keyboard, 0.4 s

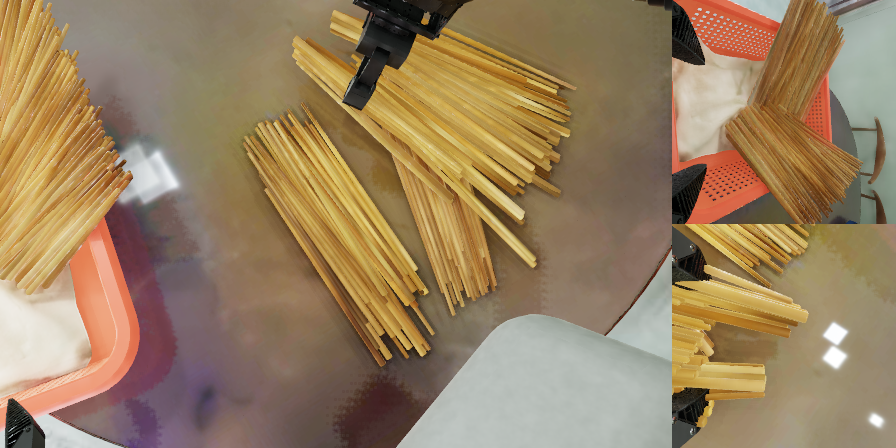R 33 968 408, -22 98 2, 34 6 94, 82. L -360 786 -17, -26 59 77, 95 2 31, 92. Camera 989, 0 98 21, 100 0 0

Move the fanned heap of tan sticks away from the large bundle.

R> d2 r12 i2 j2 x41
